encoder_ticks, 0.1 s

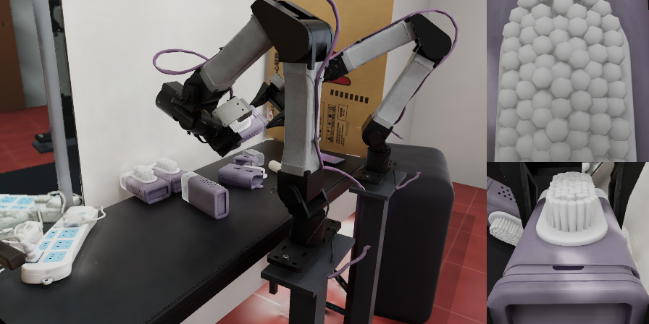R joints 20 63 34 -5 -38 -59, 262 -24 207, 40 81 -43, 83 -13 54, 69. L joints -3 92 53 -29 62 104, 305 64 168, 13 -90 -43, -81 15 -56, 72. Camera -272 868 447, 52 -79 -34, -83 -55 0
2277,2768,2440,1995,1616,1377,69,2011,3089,2650,1718,2757,3226,72

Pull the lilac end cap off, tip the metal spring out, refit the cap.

2261,2795,2394,2135,1550,1408,52,2008,3091,2652,1721,2767,3219,52
